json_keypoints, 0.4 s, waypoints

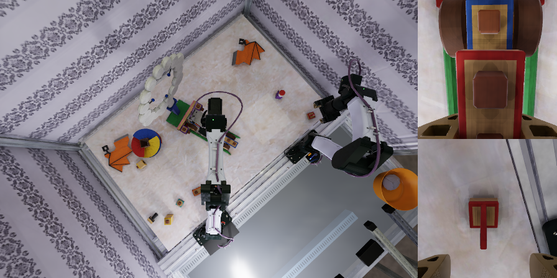R 90 -441 82, -1 2 -100, -93 36 2, 55. L 387 15 76, 22 10 -97, 33 -95 -3, 31. Camera 259 98 950, 9 -6 -99, -65 -76 -1
{"right": {"points": [91.2, -443.3, 201.6, 124.8, -454.7, 81.1, 55.2, -427.7, 82.2]}, "left": {"points": [360.8, 3.2, 192.5, 395.3, -8.9, 75.4, 378.7, 39.6, 76.7]}}

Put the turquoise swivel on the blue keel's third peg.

{"right": {"points": [91.1, -443.4, 201.6, 125.1, -454.9, 81.0, 54.8, -427.6, 82.2]}, "left": {"points": [357.1, 6.7, 165.0, 376.1, 12.9, 46.3, 369.7, 31.8, 47.9]}}
